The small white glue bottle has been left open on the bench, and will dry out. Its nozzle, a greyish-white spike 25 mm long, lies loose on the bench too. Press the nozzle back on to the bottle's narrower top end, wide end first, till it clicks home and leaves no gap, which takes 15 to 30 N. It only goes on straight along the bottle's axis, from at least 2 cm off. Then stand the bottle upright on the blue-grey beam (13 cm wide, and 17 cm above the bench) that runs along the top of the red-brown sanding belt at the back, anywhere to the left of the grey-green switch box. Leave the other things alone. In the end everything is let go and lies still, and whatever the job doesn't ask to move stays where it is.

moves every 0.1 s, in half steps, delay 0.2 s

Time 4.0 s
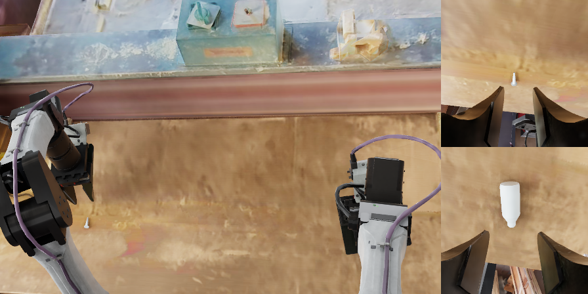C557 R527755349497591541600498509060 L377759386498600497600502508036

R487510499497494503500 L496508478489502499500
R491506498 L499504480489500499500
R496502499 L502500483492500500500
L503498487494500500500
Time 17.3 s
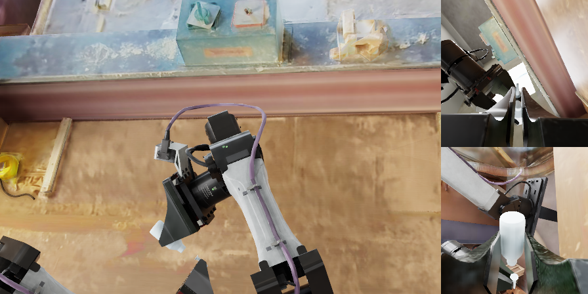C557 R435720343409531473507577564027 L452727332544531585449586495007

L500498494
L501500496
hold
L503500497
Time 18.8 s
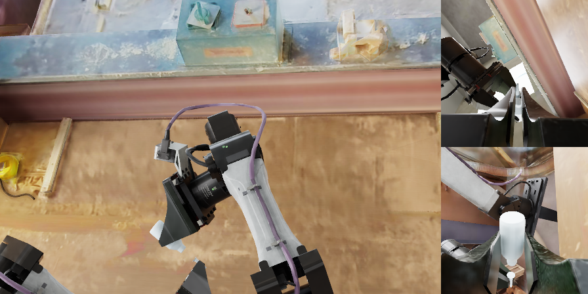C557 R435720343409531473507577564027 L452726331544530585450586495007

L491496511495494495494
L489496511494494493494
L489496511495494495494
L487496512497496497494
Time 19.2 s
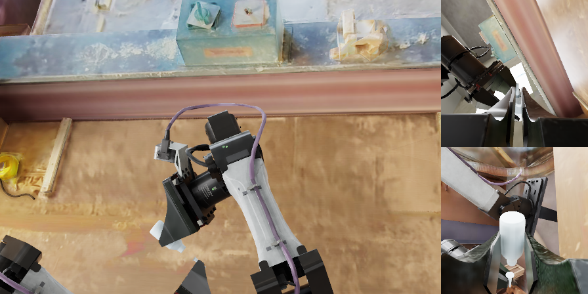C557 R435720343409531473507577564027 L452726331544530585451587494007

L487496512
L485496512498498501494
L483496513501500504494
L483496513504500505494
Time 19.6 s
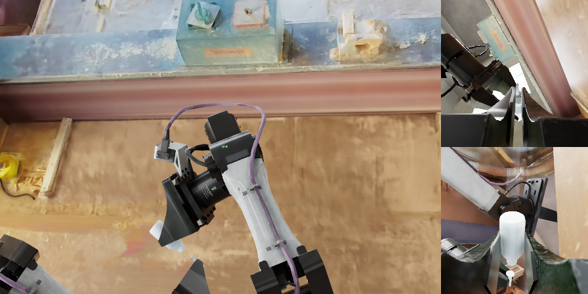C557 R435720343409531473507576564027 L451726332544531584453588492007

L481496515507502509494
L481496515509502510494
L483496515509502510494
R502504501 L485498512509502510494
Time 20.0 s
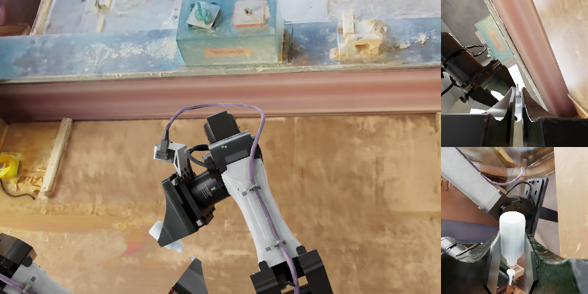C557 R435719343409530473506577564027 L451725332545533583453588491007

R502502501 L487498512509502510494
L487498512508502508494
L487498512508500508494
L490498509507500504494
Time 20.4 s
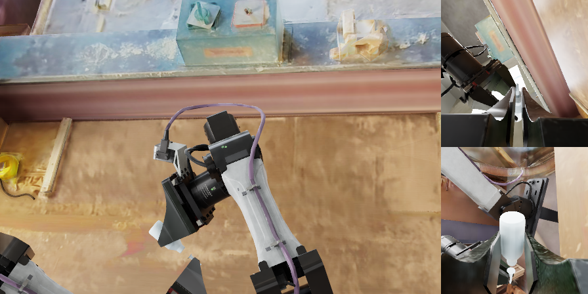C557 R435719343409530473506577564027 L450725332545533583452587491007

L492498508507498502494
L493498506
L495498505
L497498503
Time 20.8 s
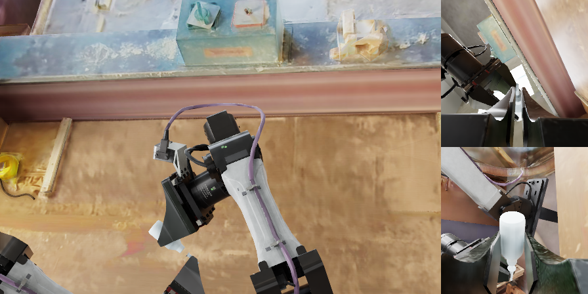C557 R435719343409530473506576564027 L449725333544532584448585495007

hold
hold
hold
hold
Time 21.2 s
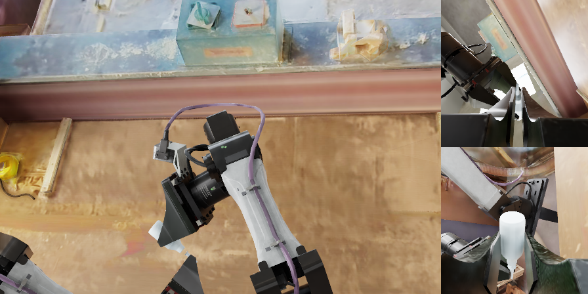C557 R435719343409530473506576564027 L448725333544531584448585495007

R509516489493502489490 L492486510507500504494
R519530480486502481490 L484472519517498508494
R529544471479504470490 L478460525525498514494
R541554460471504462490 L473448530534498520494
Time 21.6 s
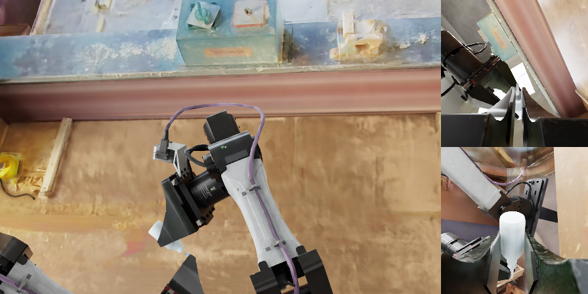C557 R435720343409531473506576564027 L448725334544532584449586494007

R549562451463504456490 L468438534542498524494
R557566445459504449490 L463424539551500527494
R562566439455504444490 L463418539556500530494
R571572433450504439490 L459410540561500535494
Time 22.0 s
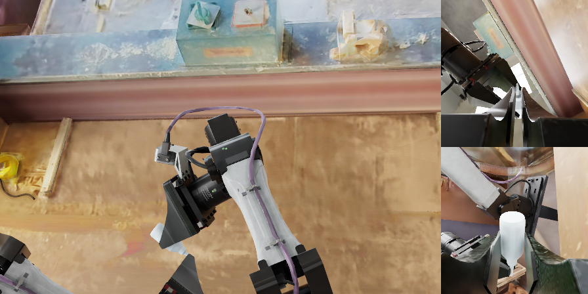C557 R435721342409531473507577563027 L448726334543533584449586492007

R569570433453502440490 L459412540561500535494
R569568433453502440490 L459412540561500535494
R561560442458502447490 L464422537557500532494
R553552450464502454490 L470430533551500527494
R544546457470502460490 L473438528544500523494
R536540463476502467490 L478446525538500519494
R529530469482502474490 L483454521533500516494
R523522477488502480490 L488464516526500512494
R516514483494500485490 L491470513521500509494
R511508487497500488490 L494476508519502507494
R509504489500500492490 L498480507516502506494
R506500492501500496490 L499484504514502505494
R503496495503500497490 L502488501511502503494
R499492498504500501490 L504492499507502502494
R498490501505500503490 L507494496506502500494
R497488503 L509496495
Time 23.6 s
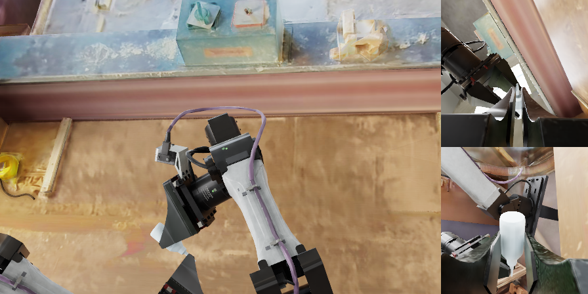C557 R435721342409531473508578562027 L448726334544533584450586492007

R493486506 L512498492
R493486506 L512498492
R495486505505500503490 L512498492
R495486505505500503490 L512496492
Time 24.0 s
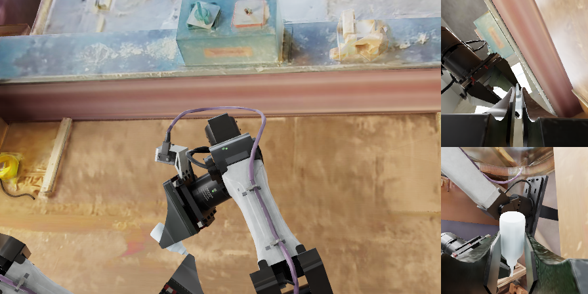C557 R435721342409531473508578562027 L448726334543532585450586493007

R495486505505500503490 L512496492
R496486507505500503490 L512496492
R495486505 L512496492
R495488505 L511500493
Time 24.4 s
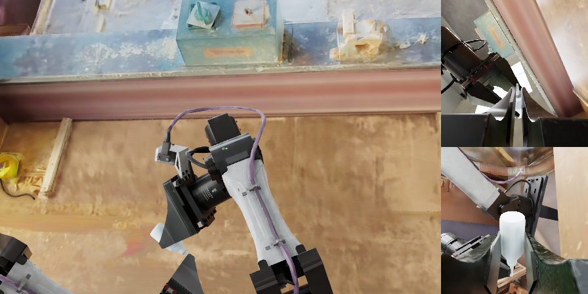C557 R435721343409531473508578563027 L448725334543531585450586494007

R495492504 L511502493
R497492503 L509502493
R497494503 L509504493
R497494503 L509504493
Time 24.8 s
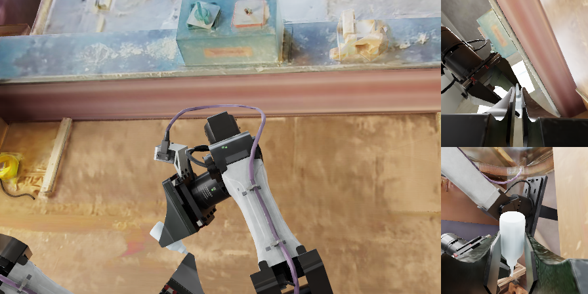C557 R435720343409532473508577563027 L448725334543530585449586495007

R496496501 L507504494495502497494
R496494501 L507504494493502498494
R498498501501500502534 L503502497496500499494
R500502500500500500534 L498502501500500500494
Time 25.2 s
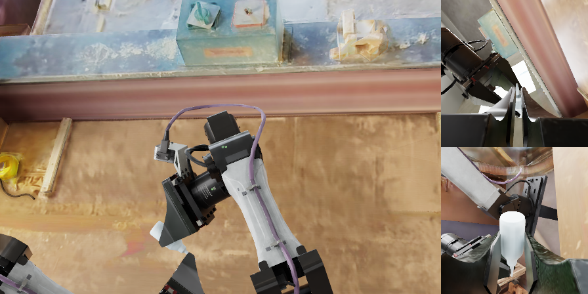C557 R435720343409532473509577563027 L448725334543530585449586496007

R504500501500500500529
R508500500 L494500502
R521498502498506501500 L494500502
R531498506498508499500 L494500502
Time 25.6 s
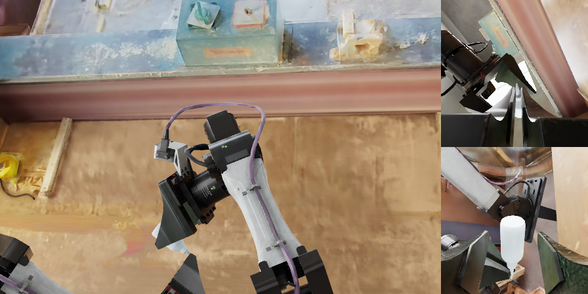C557 R435719343409532474508576564060 L449725334543530585449586496007

R534498503496508499500 L494500502
R536490503498508501500 L494500502
R532488497498508501500 L494500502
R528486495500506500500 L494500502
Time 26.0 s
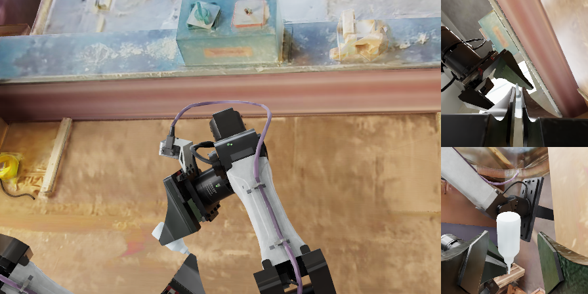C557 R437720345408532476510577564060 L449725334543530585449586496007

R526480491500506500500 L494500502
R526472491502506501500 L495500504
R528470490502506501500 L497500503
R526470489502506501500
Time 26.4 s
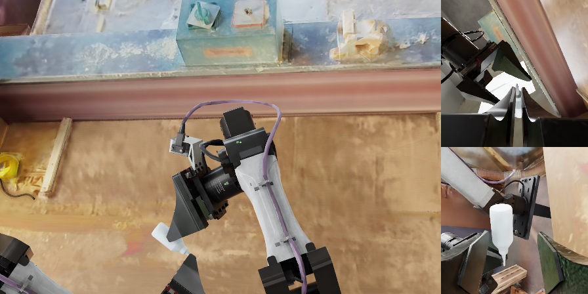C557 R440721347408532478513578562060 L448725334543530585449586496007

R521472486
R515474486
R512476484
R512476484
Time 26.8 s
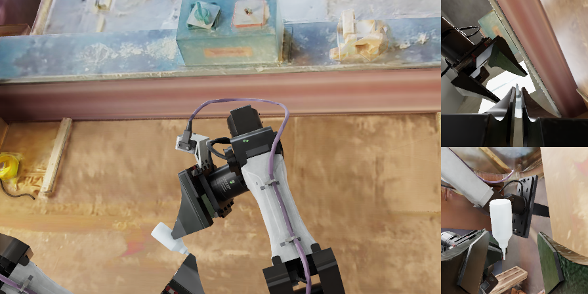C557 R442720347407532480514578561060 L448725334543530585449586496007

R512476484
R509478489
R507484494
R503496497
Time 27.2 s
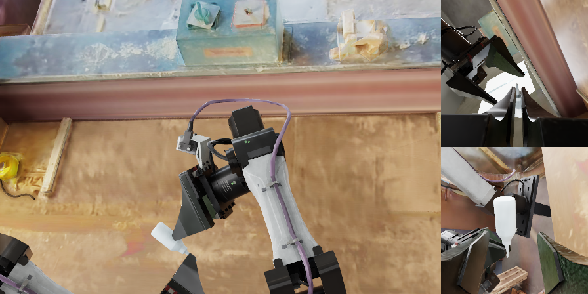C557 R443718346407532481514577563060 L448725334543530585449586496007

R501504498
R499506498
hold
hold
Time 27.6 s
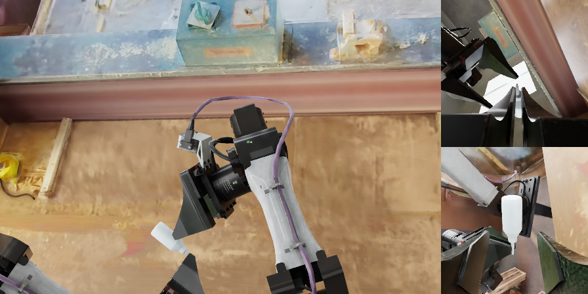C557 R444717346407532482514576563060 L448725334543530585449586496007

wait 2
R521498509502506493500 L500496500497498497494
R544496517505514486500 L500494500496496495494
R570492522505522480500 L502488501495494491494
R587488522507528473500 L503484503492490488494
R583488515507526471500 L505480503492490486494
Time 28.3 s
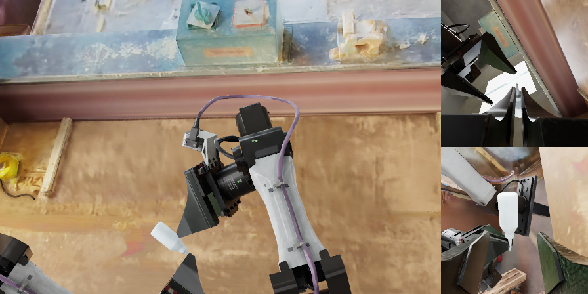C557 R447717347407533485517576563060 L448725334543530585449586496007

R581492509504526468500 L507472504490488480494
R583498506499528467500 L508470506489486476494
R580504503495526468500 L508468508489484476494
R587502501495528466500 L512464513488482470494
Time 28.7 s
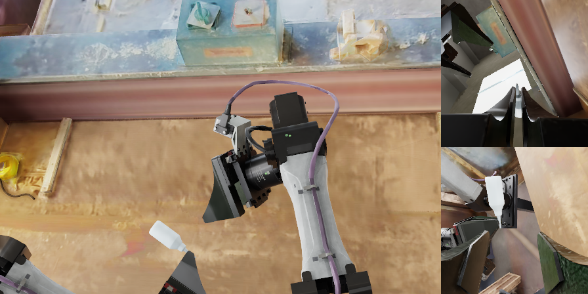C557 R461713352410544502535569564060 L448723335541530586454588491007

R591500498495530466500 L514458519486480464494
R583498494495528468500 L515460519486482464494
R589494490495530468500 L523456523485484461494
R589496486495532466500 L528456527486484458494
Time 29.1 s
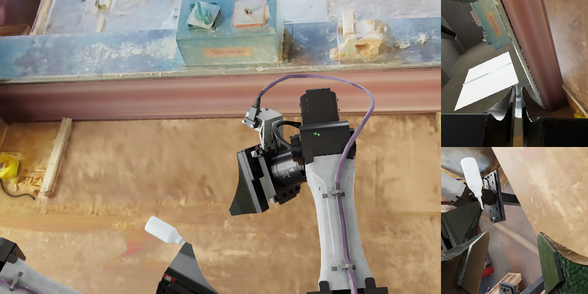C557 R475712353417554515552563557060 L448718338535530589466592483007

R583502485493530469500 L531458529486486458494
R588502482492530469500 L538456533486488456494
R592500479492532469500 L544456538485490452494
R585502479492530469500 L544458538485494454494
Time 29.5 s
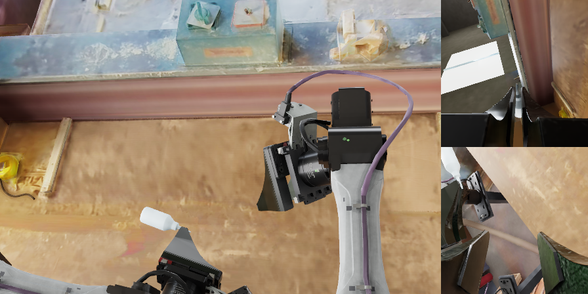C557 R486709353426562526565557550060 L448714344530528591479595478007

R586498472492532469500 L548454545484496450494
R589496467492534469500 L550452553486498448494
R583498469490532472500 L549454551488500447494
R586498466490534472500 L549448559490502442494
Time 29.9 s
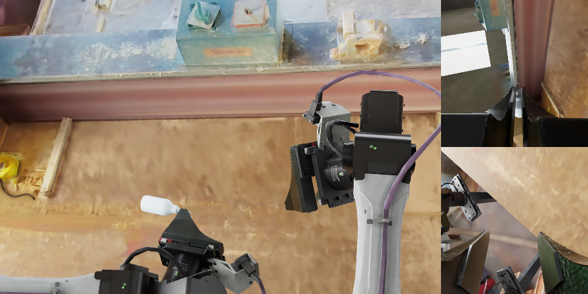C557 R500707350439570537579549538060 L448711353523529593497596471007

R587500462490534470500 L550442567491504438494
R579500462488532472500 L547440566494506439494
R571498464489528474500 L548436570496510439494
R561500467489526476500 L552436575498512438494
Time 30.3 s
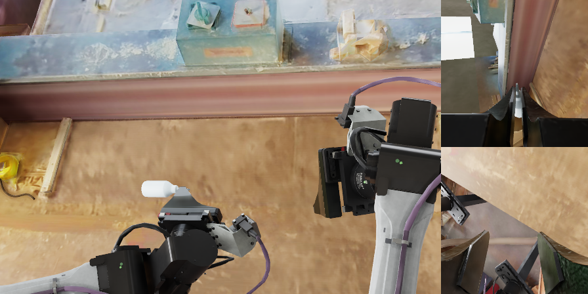C557 R510706346451576544587542525060 L447709362520530593513594467007

R556500470490522478500 L549436580500512440494
R547500475493520481500 L548436582502514439494
R537502477493516483500 L544434585503516437494
R532502479492514486500 L539430591505516436494
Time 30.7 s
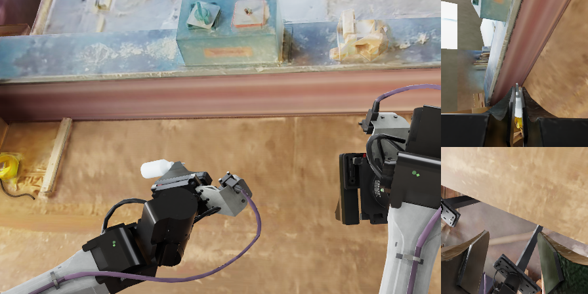C557 R519704342463581546593535514060 L446707374520531593532588464007

R525504485492512488500 L536426592507518434494
R522504488493510489500 L536424592509520435494
R518504491495508491500 L532422593511520435494
R516504491495506491500 L542422569514522444494
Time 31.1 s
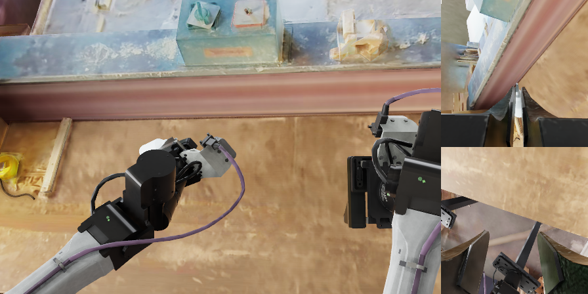C557 R521704340466582547594533510060 L442706386520532593547580462007

R514504492495506491500 L536420571516522446494
R514504492495506491500 L529418575518522445494
R511502493496504493500 L511416592518520443494
R507502494496502495500 L519416576520520451494
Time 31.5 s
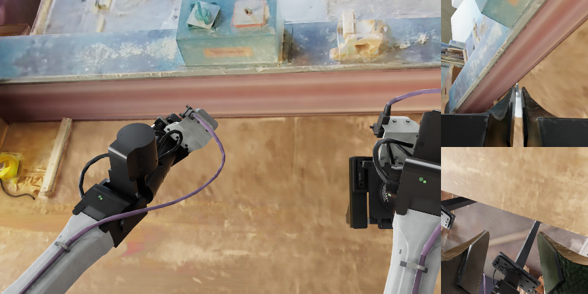C557 R522704340469583547595531508060 L438706397526532591562567459007

R505502496 L520414573520524451494
R502500499 L517412576522526450494
L502410591521524447494
L510416574521522457494
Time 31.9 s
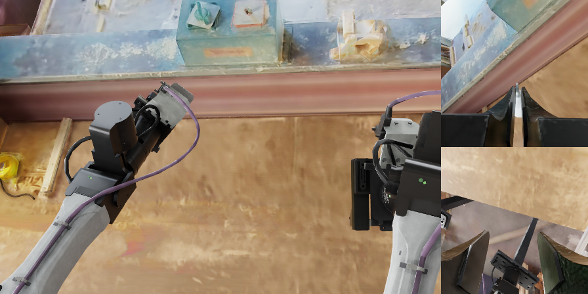C557 R523705339471584545595529507060 L434706406529531591571556458007

L513416571521526457494
R499498502 L508414575523528456494
L491414588523526454494
L499420571523524463494
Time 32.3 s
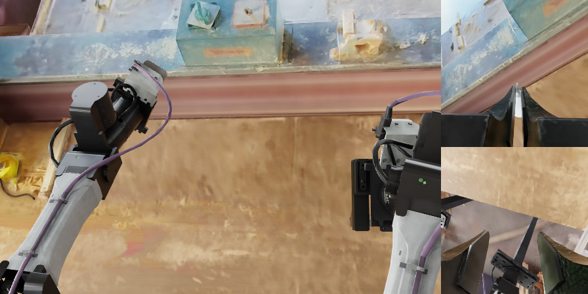C557 R523705339471584545595529507060 L428705416535528589579542456007

L505422569521528463494
L504422574520530461494
L489422588520530459494
L494430568520526468494
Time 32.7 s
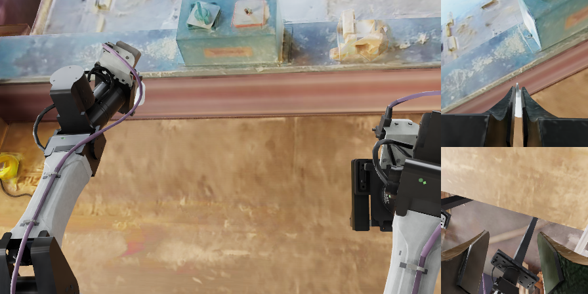C557 R523705339471584545595529507060 L422705426541524588584528454007

L503438565518528468494
L507438571516532469494
L499440585516532467494
L496448568515528473494
